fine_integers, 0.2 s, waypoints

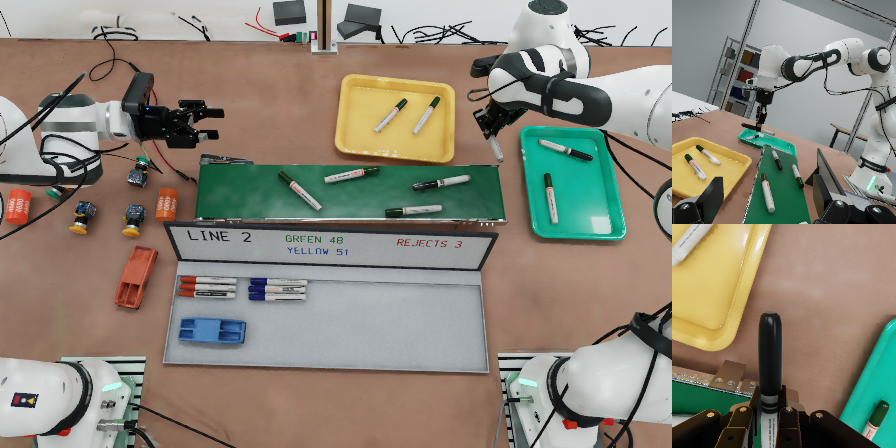R 598 -421 142, -14 -3 -99, 24 -97 0, 17. L 547 228 257, -1 -100 0, -94 1 35, 76. Camera 7 3 1092, 34 -3 -94, -1 -100 3
59776,-42112,14236,30938,3816,-2274,1656,54685,22839,25681,13536,-9492,9383,7568

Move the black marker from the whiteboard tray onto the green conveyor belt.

66023,-45492,12827,31317,770,-2417,35,54682,22840,25665,13527,-9483,9383,7608
